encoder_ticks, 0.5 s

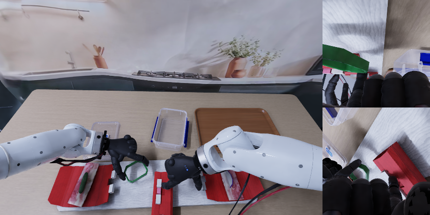R joints -32 -34 0 -108 -96 -34 -17, 342 -75 86, 8 -14 -99, -5 -99 13, 92, tips -45 -95 208, -35 -213 200, -10 -146 111, 0 -145 100, 18 -139 91. L joints 29 -47 10 -68 53 -41 34, 385 94 54, -57 -38 -73, 51 -86 5, 76, tips -12 97 212, -4 192 207, -2 137 116, 12 137 103, 26 136 94. Camera 84 -9 698, 69 0 -72, -1 -100 0
1687,1658,2044,816,952,1656,1857,92,-45,-95,208,-35,-213,200,-10,-146,111,0,-145,100,18,-139,91,2384,1510,2162,1271,2649,1579,2435,76,-12,97,212,-4,192,207,-2,137,116,12,137,103,26,136,94

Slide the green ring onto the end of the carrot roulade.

1687,1658,2044,816,952,1656,1857,94,-45,-95,208,-35,-213,200,-10,-146,111,0,-145,100,18,-139,91,2363,1723,2179,890,2831,1783,2353,61,-13,98,212,-4,192,207,-2,137,116,12,137,103,26,136,94
